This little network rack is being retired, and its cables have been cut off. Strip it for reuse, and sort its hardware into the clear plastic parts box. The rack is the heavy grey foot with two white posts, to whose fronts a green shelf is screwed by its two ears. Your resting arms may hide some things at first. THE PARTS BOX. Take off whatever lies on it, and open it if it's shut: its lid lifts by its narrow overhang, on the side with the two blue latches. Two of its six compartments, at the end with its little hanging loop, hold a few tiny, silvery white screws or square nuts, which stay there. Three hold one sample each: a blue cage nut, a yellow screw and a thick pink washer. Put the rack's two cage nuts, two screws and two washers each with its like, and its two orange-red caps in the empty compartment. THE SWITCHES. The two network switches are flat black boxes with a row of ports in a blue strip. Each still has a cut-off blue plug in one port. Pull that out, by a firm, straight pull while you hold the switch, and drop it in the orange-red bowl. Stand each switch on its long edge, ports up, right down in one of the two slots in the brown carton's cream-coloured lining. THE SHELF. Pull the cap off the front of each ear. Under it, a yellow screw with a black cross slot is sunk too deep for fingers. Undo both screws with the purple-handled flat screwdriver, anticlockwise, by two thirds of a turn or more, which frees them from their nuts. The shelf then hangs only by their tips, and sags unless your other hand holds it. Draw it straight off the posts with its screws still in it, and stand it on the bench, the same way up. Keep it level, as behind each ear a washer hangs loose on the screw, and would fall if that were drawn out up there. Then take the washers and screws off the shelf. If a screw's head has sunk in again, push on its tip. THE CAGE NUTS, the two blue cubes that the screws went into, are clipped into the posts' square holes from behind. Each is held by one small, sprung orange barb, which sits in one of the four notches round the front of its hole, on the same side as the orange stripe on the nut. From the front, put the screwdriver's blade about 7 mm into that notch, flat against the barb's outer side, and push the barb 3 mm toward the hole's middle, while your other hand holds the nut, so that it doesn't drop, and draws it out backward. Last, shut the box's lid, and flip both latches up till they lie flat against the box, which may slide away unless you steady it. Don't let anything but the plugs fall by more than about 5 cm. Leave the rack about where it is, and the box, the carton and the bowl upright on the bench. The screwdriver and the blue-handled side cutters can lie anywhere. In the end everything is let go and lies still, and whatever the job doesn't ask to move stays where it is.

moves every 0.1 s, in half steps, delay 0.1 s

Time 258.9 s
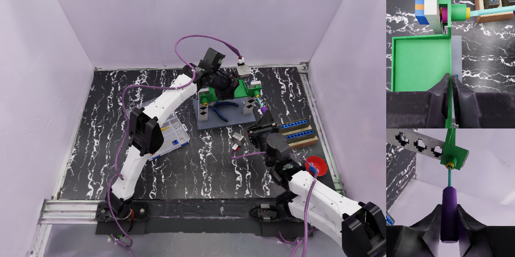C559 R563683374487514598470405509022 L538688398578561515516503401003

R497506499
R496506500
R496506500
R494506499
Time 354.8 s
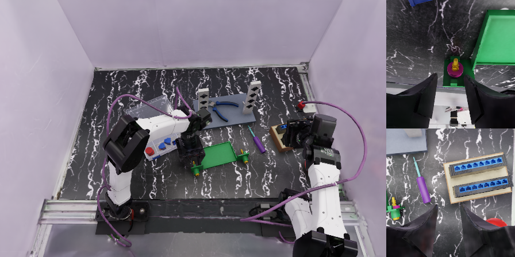C559 R586696359495561579600499507036 L494726340502599485596502526041

L512510504506500494500
L508514502504500495500
L507514500
L507510500
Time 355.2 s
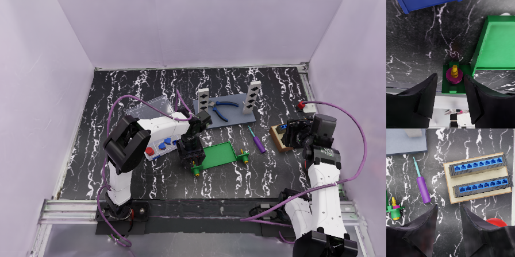C559 R586696359495561579600499507036 L495728340503599486596501526041

L509512499
L509512499
L506510498
L506508498
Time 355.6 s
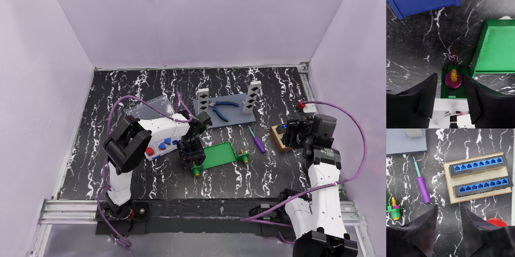C559 R586696359495561579600499507036 L495730340504599487596500527041

L504504500
L504502500
L503502498
hold
hold
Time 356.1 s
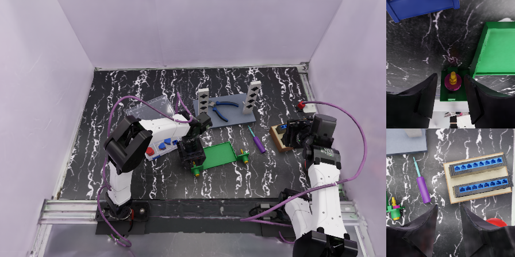C559 R586696359495561579600499507036 L495731340504599488596500527041

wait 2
L503498498
L504498495
L506498494499500498493
L507498493499500498493
L506498494499500498476
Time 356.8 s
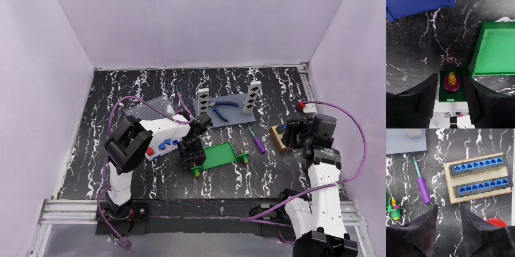C559 R586696359495561579600499507036 L496731340504599488596499526038

L501498494498500501481
L500498496498500501486
L500498496498500501491
L500498496498500501491
